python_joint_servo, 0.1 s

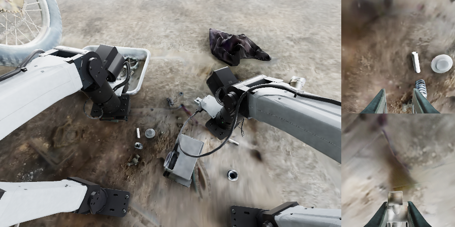R joints 28 94 59 -50 0 -19, 258 -114 58, 8 4 -100, 74 -67 3, 19. L joints -10 86 63 -68 0 -17, 246 209 110, 0 0 -100, 12 -99 0, 28. Camera 52 -2 562, 44 10 -89, 11 -99 -5
right.servo_j([0.494, 1.636, 1.028, -0.879, 0.003, -0.336])
right.gripper.move(0.019)
left.servo_j([-0.181, 1.497, 1.108, -1.184, -0.002, -0.298])
left.gripper.move(0.028)

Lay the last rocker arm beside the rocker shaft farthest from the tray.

right.servo_j([0.467, 1.661, 0.958, -0.832, -0.001, -0.391])
right.gripper.move(0.001)
